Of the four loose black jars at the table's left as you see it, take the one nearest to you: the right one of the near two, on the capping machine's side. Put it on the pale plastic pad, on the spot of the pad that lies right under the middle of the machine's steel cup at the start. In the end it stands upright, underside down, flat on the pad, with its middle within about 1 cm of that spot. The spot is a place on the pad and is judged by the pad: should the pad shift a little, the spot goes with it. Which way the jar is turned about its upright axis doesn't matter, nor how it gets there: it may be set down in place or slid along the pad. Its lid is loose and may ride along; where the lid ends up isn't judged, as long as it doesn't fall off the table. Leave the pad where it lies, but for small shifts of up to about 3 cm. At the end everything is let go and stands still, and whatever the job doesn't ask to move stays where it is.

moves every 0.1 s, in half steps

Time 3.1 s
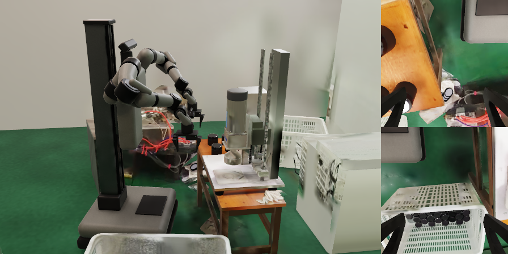C520 R499677643501600498599499489089e439589595 L505678732499600498401500512089e459590795

L504506500494496497500
L504512498487492495500
L512526499475482490500
L518536494464474486500
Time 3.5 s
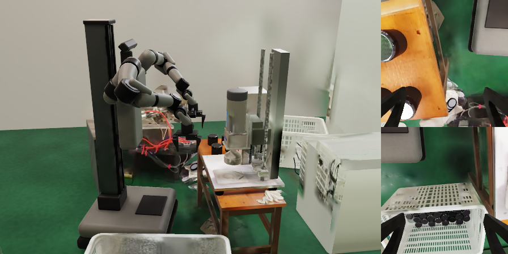C520 R499677643501600498599499489089e439589595 L509680730508598485400509504089e457592797

L516544500458468484500e471496513
L512548503454466485500e475494509
L523540510456464482500
L524536504458466480500
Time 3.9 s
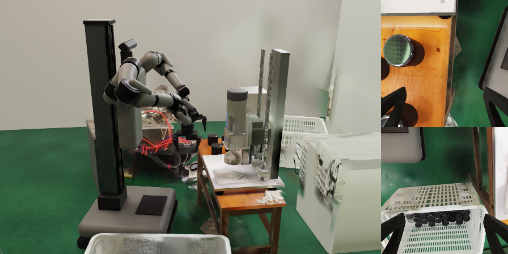C520 R499677643501600498599499489089e439589595 L513687729528586457405520477089e452593799

L518538500456466482500
L516538502456466484500
L519536504456466482500
L516534500454468481500
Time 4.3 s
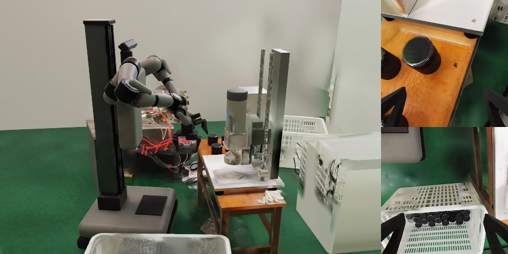C520 R499677643501600498599499489089e439589595 L518693730551564442417521449089e450602800

L514536495452468483500
L514534495452466483500
L516532494454466483500
L513532493454468483500
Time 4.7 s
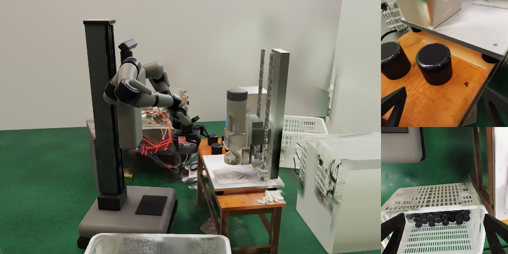C520 R499677643501600498599499489089e439589595 L523698730572534440433512427089e450618798

L511528493460474486500
L507522493467478489500
L505514493479484492500
L506510495485488495500e479544488
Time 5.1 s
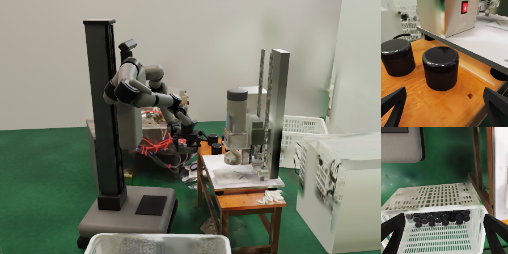C520 R499677643501600498599499489089e439589595 L525702730582517446445502417089e447632794

L504504496494494499500e481526496
L496504496
L491502489
L495502492
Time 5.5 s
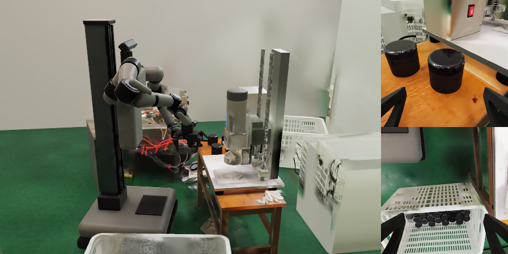C520 R499677643501600498599499489089e439589595 L526702731584515448448501415089e445635794

L495502494
L497502494
L497500494
L498500496
hold
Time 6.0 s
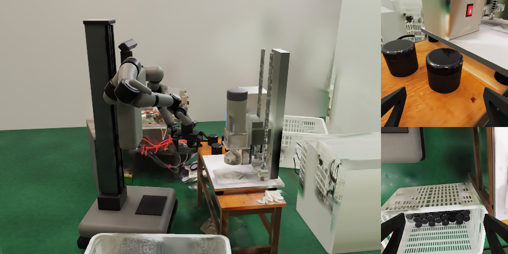C520 R499677643501600498599499489089e439589595 L525702730584516448447501415089e445635794

hold
hold
L523516488
L546530477
L558530474
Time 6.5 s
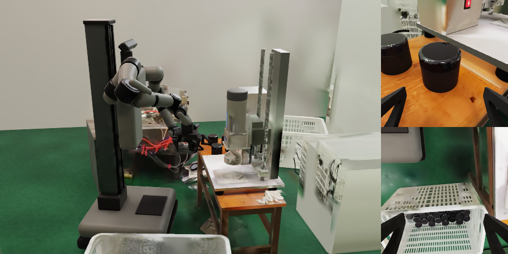C520 R499677643501600498599499489089e439589595 L529707727583517446445500416089e446640791

L556514476
L548506479e497540472
L541502484e492534479
L527506489
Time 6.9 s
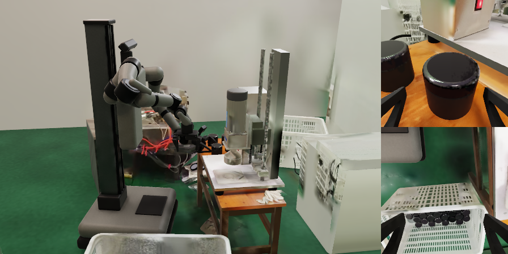C520 R499677643501600498599499489089e439589595 L538707723584516447447501416089e447646786

L515510484
L515508492
L516504498
L518502500e493516489
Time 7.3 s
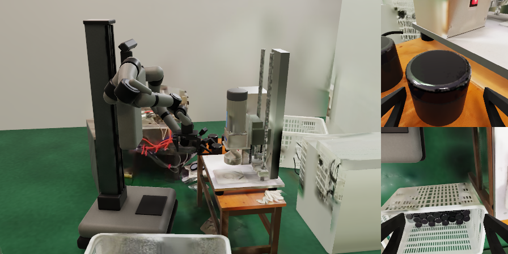C520 R499677643501600498599499489089e439589595 L539710720583516447446500416089e447649783

L516498502e489516491
L512500501
L505502493
L510502495
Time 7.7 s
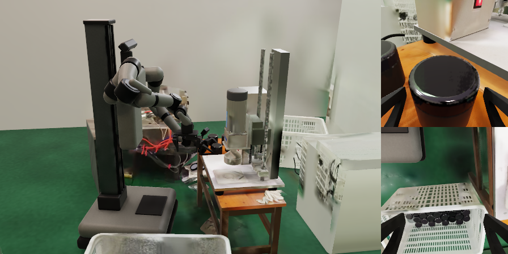C520 R499677643501600498599499489089e439589595 L542709720583516447446500416089e446651782

L510500499
L506502501500500498463
L505500506500500498463e492508497
L507498507500498498476e492506499
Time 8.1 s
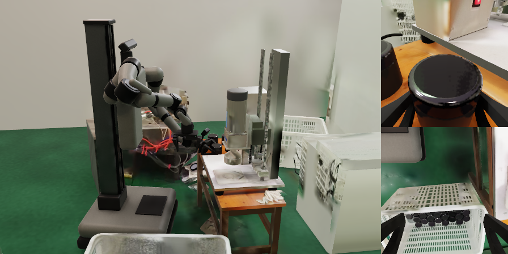C520 R499677643501600498599499489089e439589595 L542710719583516446446500416062e446652781

L505500508500498500491
L502498502500498500491
L502498504500498500491
L502498504
hold
